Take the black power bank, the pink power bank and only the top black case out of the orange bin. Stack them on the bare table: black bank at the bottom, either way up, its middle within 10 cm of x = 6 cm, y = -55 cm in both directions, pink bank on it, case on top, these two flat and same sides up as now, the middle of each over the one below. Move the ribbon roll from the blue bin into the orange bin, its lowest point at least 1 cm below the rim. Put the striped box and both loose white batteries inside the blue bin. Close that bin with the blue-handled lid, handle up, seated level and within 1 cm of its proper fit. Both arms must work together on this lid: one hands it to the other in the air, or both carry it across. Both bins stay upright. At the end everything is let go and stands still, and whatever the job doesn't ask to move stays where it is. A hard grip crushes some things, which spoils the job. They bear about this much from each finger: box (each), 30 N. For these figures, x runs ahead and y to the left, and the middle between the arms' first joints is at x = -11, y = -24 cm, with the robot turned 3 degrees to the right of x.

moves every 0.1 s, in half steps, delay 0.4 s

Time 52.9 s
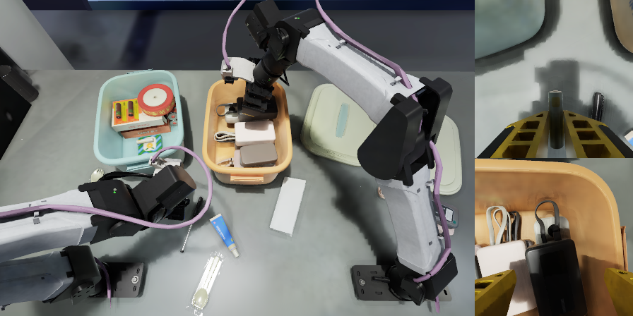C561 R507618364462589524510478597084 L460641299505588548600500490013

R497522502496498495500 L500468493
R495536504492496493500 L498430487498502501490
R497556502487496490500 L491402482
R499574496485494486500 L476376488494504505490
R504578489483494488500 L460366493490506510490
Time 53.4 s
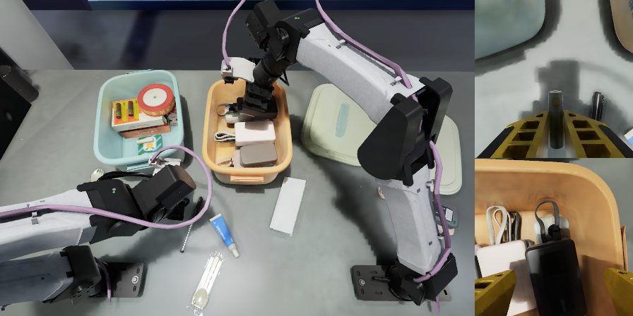C561 R507618364462589524510478597084 L460641299505588548600500490013

R506570488487496490500 L439382526485512514490
R501558492492496493500 L425404554480516517490
R501558494494496495500 L422452586477522520490
R498552497 L435486604476532518490
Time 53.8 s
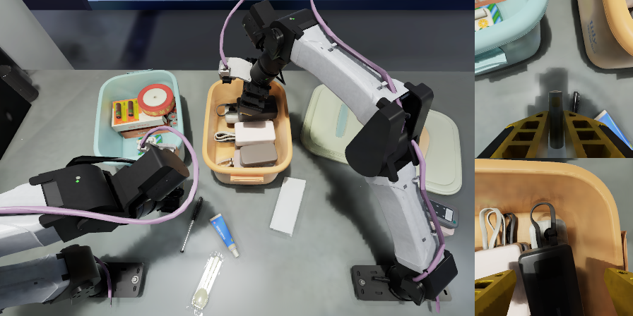C561 R506621366464590522509480597084 L463621300510586551599495489013

R496536501 L449528616477538512490
R496526501 L458546624482542506490
R496516501 L470576620488540501490
R497516500 L479596618495538496490
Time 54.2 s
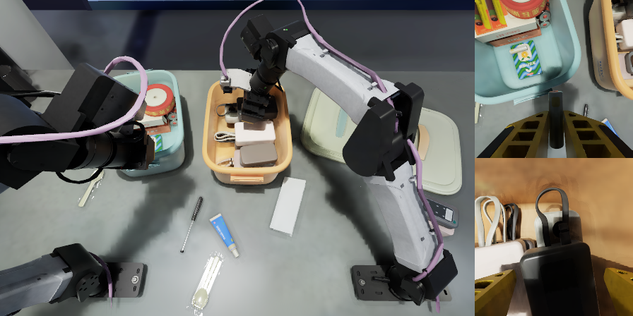C561 R507628364466592518508484598084 L450602313505588548600498493013

R497516500 L493622593499534496490
R497514500 L499640576501530494490
R497512500502498499460 L506634548504524495490
R497510500502498499460 L509618536505518494490
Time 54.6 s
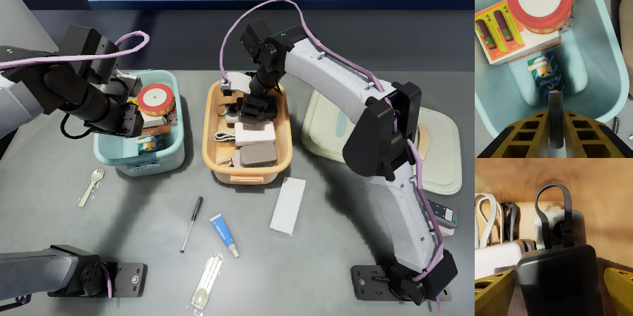C561 R507630364466593518508484598084 L439610331503594535599503484013

R500508497499500498460 L512576529510512493490
R503508498499500498460 L512548526510508493490
R503508498499500498460 L508526521508506494490
R502508499 L507520512505506494490
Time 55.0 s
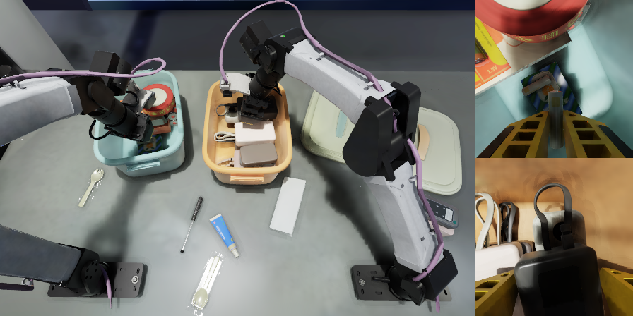C561 R506631365466592518507483598075 L437631339506595530596502473013

R502508499 L505530504501504494490
R502508499 L503540498498504494490
R502508499 L504548495496504495490
R502508499 L504550495496504495490
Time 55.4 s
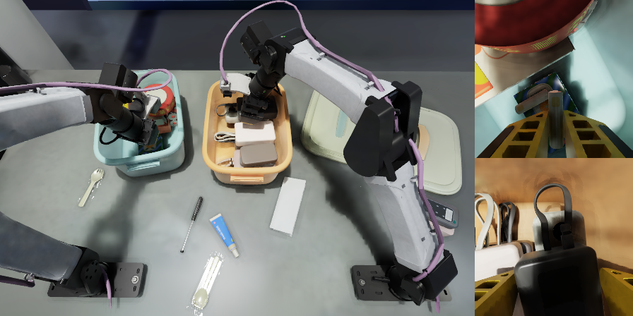C561 R506631365466592519507483598075 L438636343507594534596503471013

R502486496 L503540498496504495490
R502464493 L504530499499504496490
R503432480500500500490 L504522499499504496490
R503402468504500502490 L503520498499504496490
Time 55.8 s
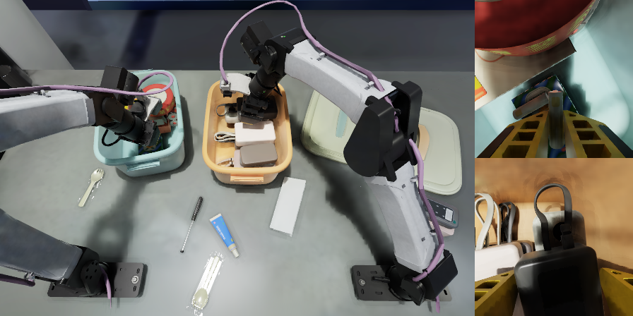C561 R506631365466592519507483598075 L438639343508594534596503471013

R504374455509500506490 L504522495496504495490
R501344444512500509490 L502522493496504495490
R499332448516502511490 L502520493496504495490
R500334463518504514490 L502514496
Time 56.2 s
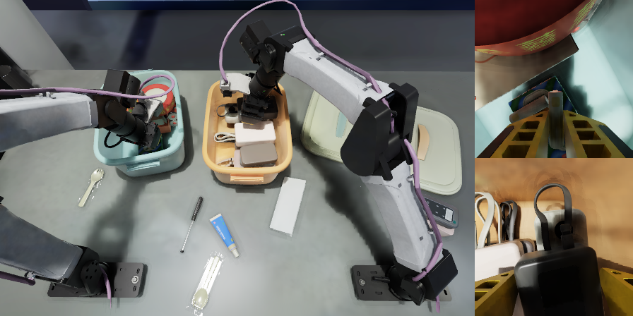C561 R507631364467593517507485599075 L438640343508593535596503471013

R502366483518506514490 L503504500
R505396494516508511490
R503416498514508509490
R503420500514506509490
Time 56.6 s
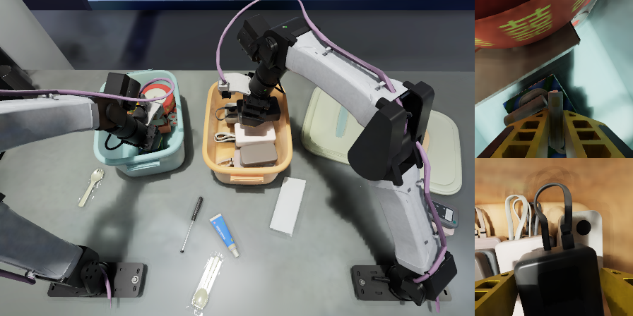C561 R507623356468594513504487599075 L438643342509594533595501470013

R500418503516506511490
R498418501514506512490
R498420501514504512490
R498428501513502510490
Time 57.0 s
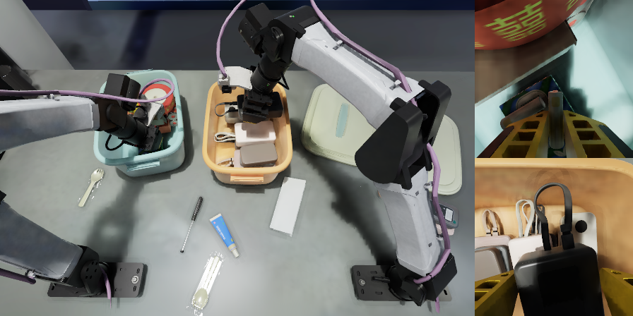C561 R507618355468593515504486599075 L438643343511594533595500469013

R497446502512502509490
R495472504506500505490
R495498504
R496514505
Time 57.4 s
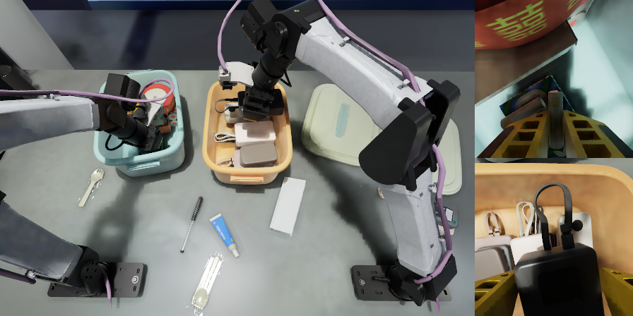C561 R507615354467593517506485599075 L438643343511594533595500469013

R498520504
R498520504
R497520502
R497520502
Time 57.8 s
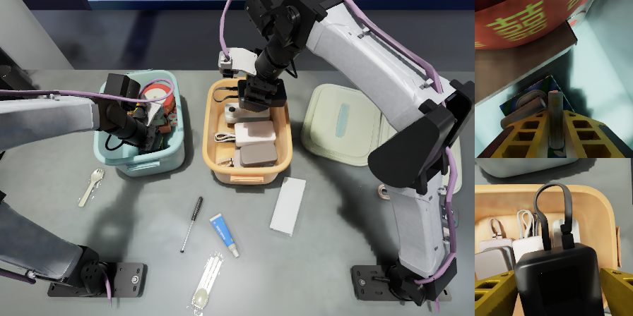C561 R507605354463590522508479597075 L438643343511594533595500469013

R498520504
R498518504
R497514502
R498506501
hold
R500494500
R500494500
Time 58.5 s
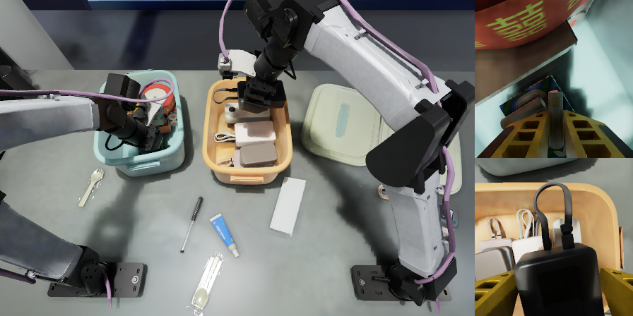C561 R507607355464591521508480598075 L438643343511594533595500469013

R500494500
R502496499
R502496499
R502496499
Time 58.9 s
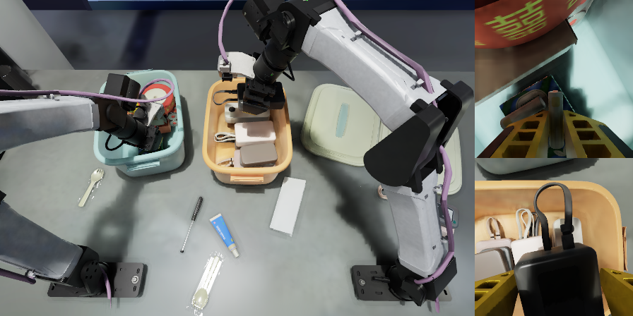C561 R507608355464591521508480598075 L438643342511594533595500469013

R502496499
R500496497
R500496497
R513488488 L500500500500500500514
R526480481 L500500500500500500512
R556472458500508500490 L500500500500500500510
R578454444505514504490
R609448428508526504490
R621446429512534506490
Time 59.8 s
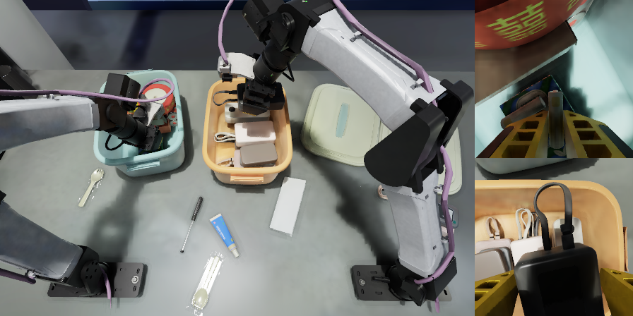C561 R507610354465591520507481598075 L438643343511594533595500469019

R628460431511542504490 L500482500
R630478430508548501490 L499464498
R631494429504552499490 L499420498
R635506426502554499490 L499382496
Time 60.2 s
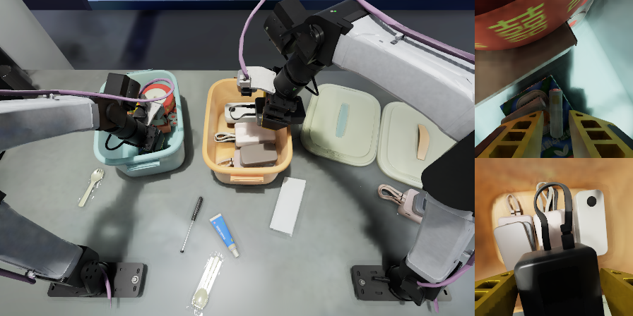C561 R518609343467593517510485598075 L438643343511594533595500469024

R635526426502556499490 L484350509503502500540
R633546427500556497490 L469340518501504502540
R613582437499554496490 L444390532495536504540
R597610449499550496490 L433442538489570506531
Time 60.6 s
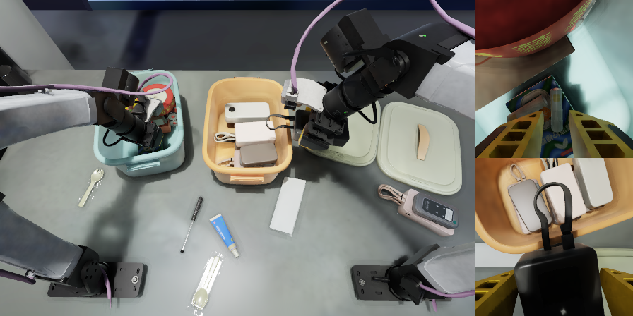C561 R539605329470592526528482594075 L438640343511594532595500469024

R568634471500546497490 L458498544482596506523
R550644490502544499490 L492524549481608504508
R527624512507534500490 L530518530486594501500
R512602529511526502490 L550506510492574496500
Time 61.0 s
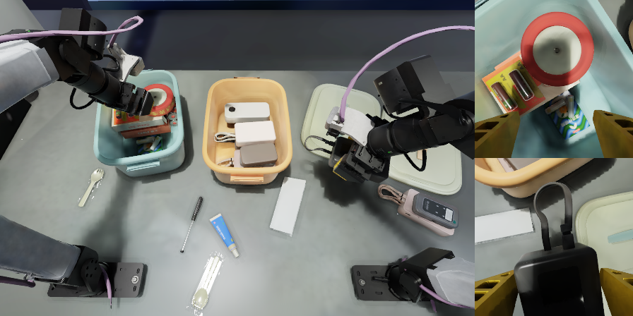C561 R562614312479592532553483583075 L432611353511591540594504465079

R503564538513518500490 L544500485494546495500
R502538536513514500490 L536498481495528494500
R504516529510512500490 L528504484495518494500
R506508521506510498490 L523504488495512494500
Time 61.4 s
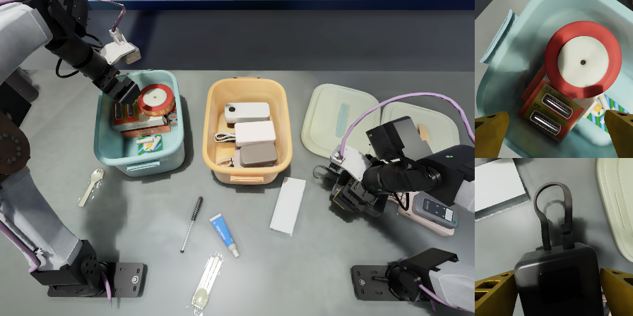C561 R570637305486594530566486574075 L425613365520594527573504431094

R510518510502508496490 L521504492495510494500
R512530503498508494490 L521504492497508492500
R513536500498508494490 L518504494498506494500
R513538500496508495490 L514504495
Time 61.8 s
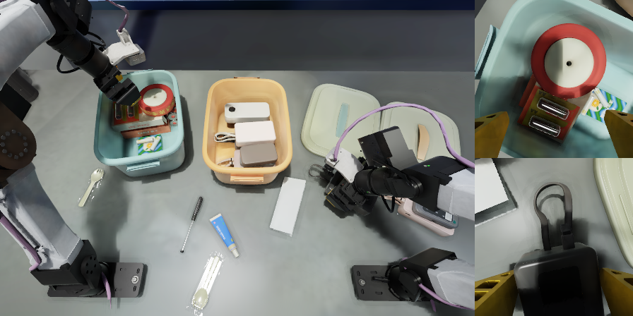C561 R569643308485592536569484571075 L427612364523594524563504423094

R511528502498508494490 L506504495
R510518503499508496490 L502506496
R510512503499508496490 L499506496
R513512500499508496490 L498506497
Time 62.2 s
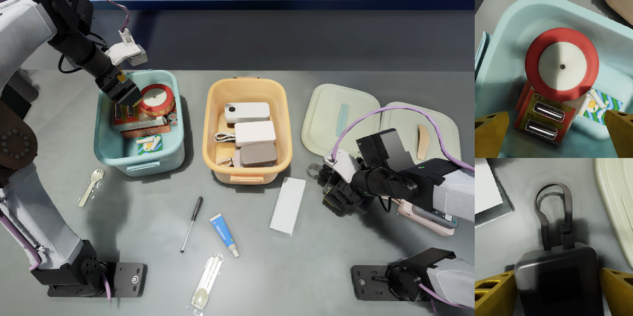C561 R569645309485592537569483571075 L429612364526594522561502421094

R513514498496508495490
R512514496496506495490
R510512497496506495490
R509510496496504495490
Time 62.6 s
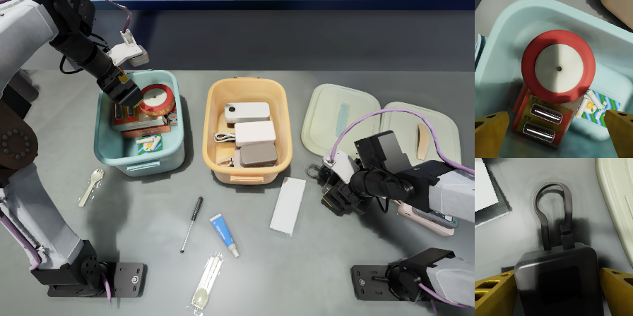C561 R569646310485592537569483570075 L430613363527594521560501420094

R509508496496504495490
R508506494
R505504494
R505504494
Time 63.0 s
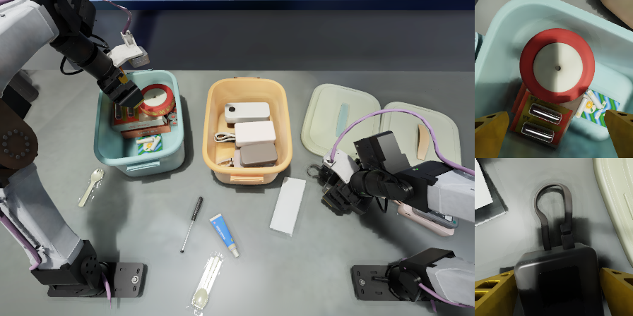C561 R569647310486592538570482569075 L430613363527594521560500420094

R505504494
R504504495
R505504494
R504504495
R504504495
R504504495
R504504495
R504504495
R504504495499500498514 L500518497
R504504495499500498512 L502538496
R502504496499500498511 L502554496
R494500499 L502550503
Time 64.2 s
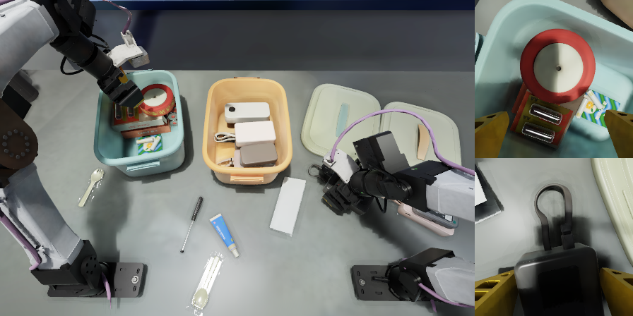C561 R570647310488592538571482568075 L430613363527594521560500420094

R489494506502496506500 L501534512508500501500
R489494506502496506500 L502522516511500502500
R495478496502496506500 L502514519511500502500
R500464487502498506500 L502518513508500501500
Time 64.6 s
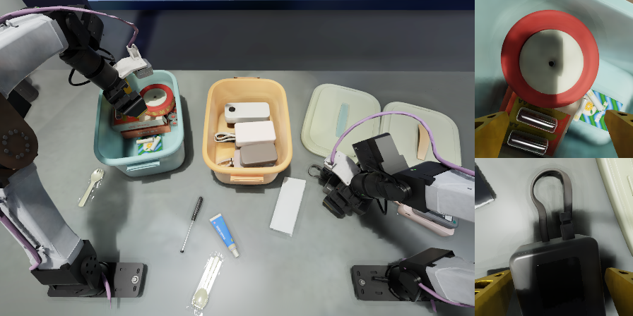C561 R572649309491593536571481567086 L430622361528595517560497420094

R527442470500496507500 L503508510506500501500
R552428456499492508500 L502502509
R584436449493488508500 L503496508
R598448444489480508500 L502496506
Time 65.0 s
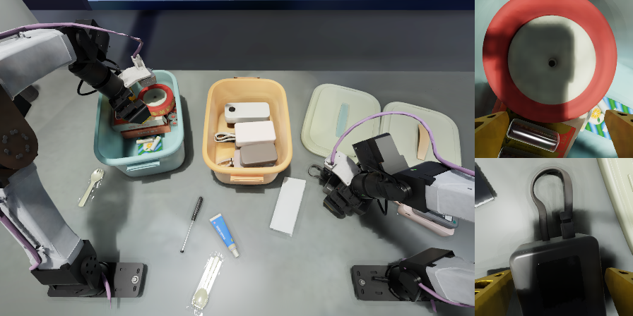C561 R572648308491593536571481567086 L430628361527594519560498420094

R601468444484472509500 L502496503
R595476446484462512500 L502496503
R598482454486454515500 L502496503
R608482464490452517500 L501496502
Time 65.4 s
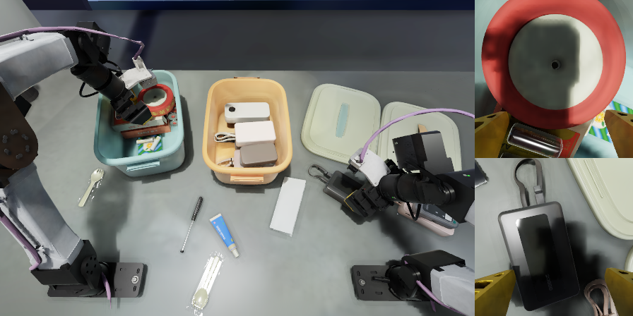C561 R584638304490592538576482563086 L430629362527594520560499420094

R604484472496452515500 L501496502
R595484476501454514500 L501496502
R561484484506460511500 L501496502
R534486489504468509500 L500496503
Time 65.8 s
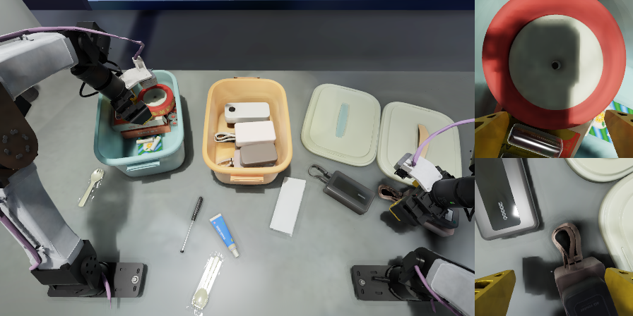C561 R607636296487595528576492564086 L430629362527594520560500420094

R502486493504476509500
R489486498504482509500 L500496503
R484488499503488510500
R483488500503494510500
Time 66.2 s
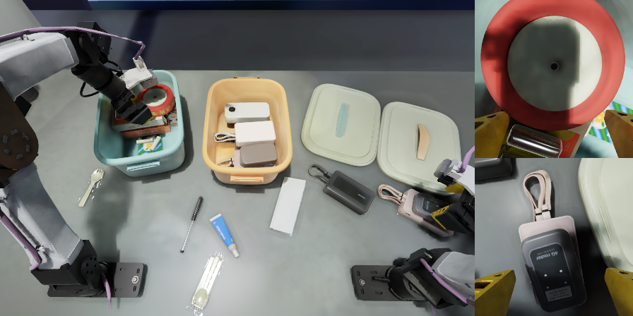C561 R625636293480595522568498573086 L431629362527594520560500420094

R484488502503496510500
R487488502503496508500
R488490501503498508500
R490494500
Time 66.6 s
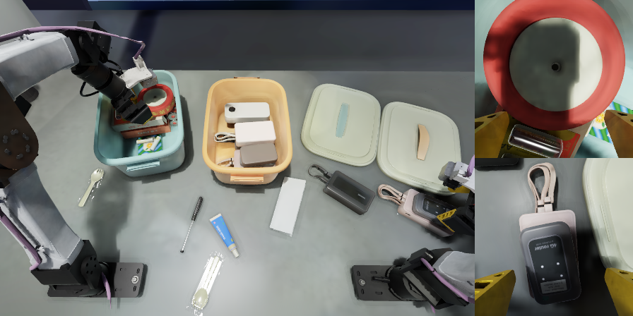C561 R627636292478595521562497578086 L431629362527594520560500420094

R494498499
hold
hold
hold
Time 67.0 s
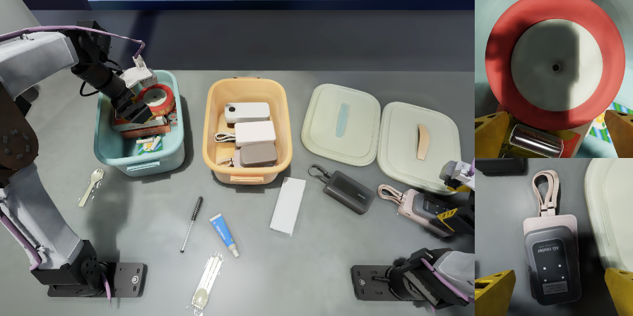C561 R625634292475594521561498579086 L431629363527594521560500420094

hold
R500524497499496498506 L506502505
R500546493499492498506 L514502509
R500572493499490498500 L520504513
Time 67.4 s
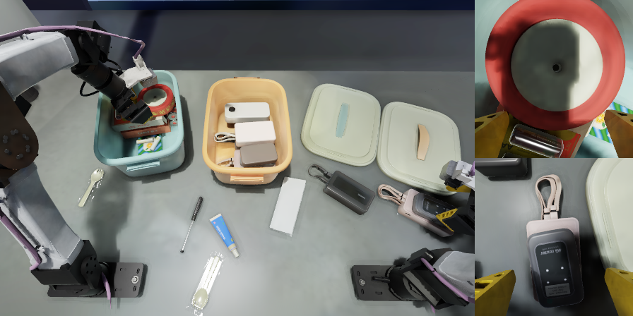C561 R624634292473594522561499579086 L431629363527594521560500420094

R498586491499490498500 L522512513
R506576498501494494500 L521520512
R511562502504496492500 L518524511
R514538505504498489500 L512522506
R510524503503498490500 L504518502
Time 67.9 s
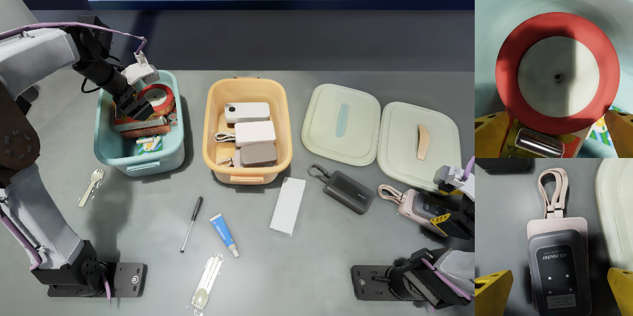C561 R624639292471594520559501581091 L432627364527594523560502420094

R506514501502498493500 L504520499
R500510497 L506520498
R498510494498498497460 L506520498
R495510494497500500460 L504520499
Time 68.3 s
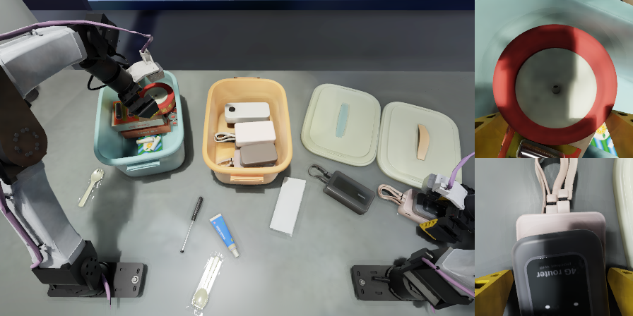C561 R624648291471593520557500582091 L435627367527594523560502420094

R499508496499500498460 L504518499
R499508496498500497460 L506516498
R499508496498500497460 L505508496
R499508496499500498460 L505502496
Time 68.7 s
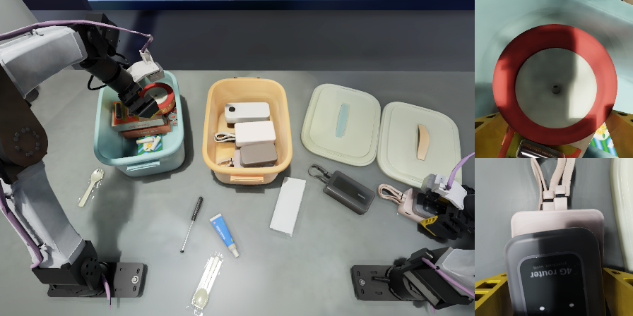C561 R624649292472594521557499582075 L435627367527594523560502420094

R501486494 L505502496
R499464496 L505502496
R499446496 L505502496
R499428496 L505502496
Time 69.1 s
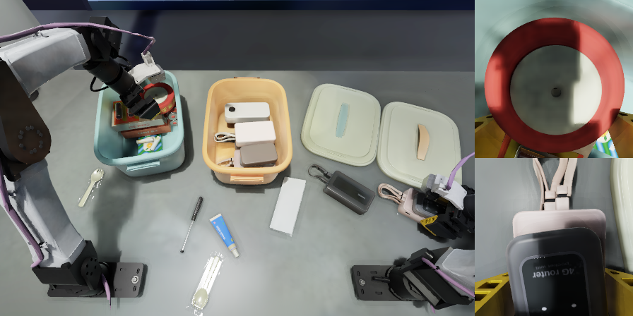C561 R624649292472594521557499582072 L435629367526594521561501421094

R501434502 L505502496
R502452503 L505502496
R498468501 L503502498
R497474500 L503502498
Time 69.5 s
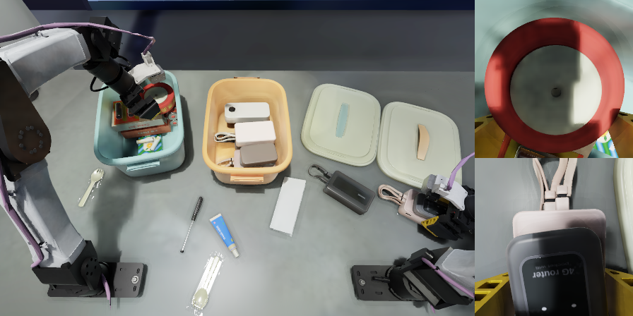C561 R624647291472594519557500582072 L435629367526594521561501421094

R500474503 L503502498
R502474503 L503502498
R504476505 L503500498
R504484505 L503500498
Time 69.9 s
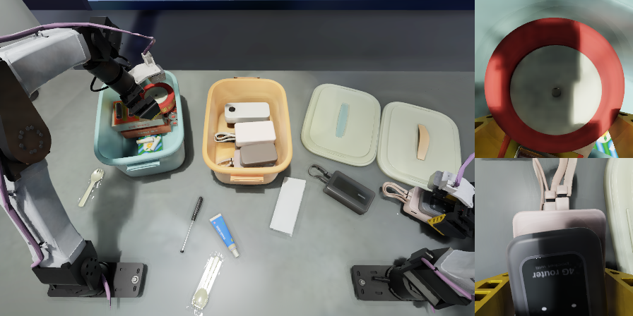C561 R624643291472594519557500583072 L435629367526594521561501421094

R500492503 L503500498
hold
hold
hold
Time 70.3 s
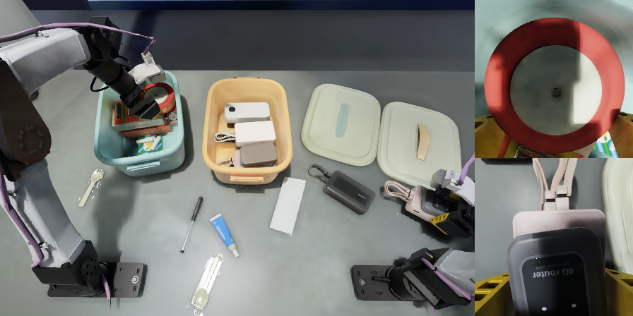C561 R624641291473594520556499583072 L435629367526594521561501421094

hold
hold
hold
hold
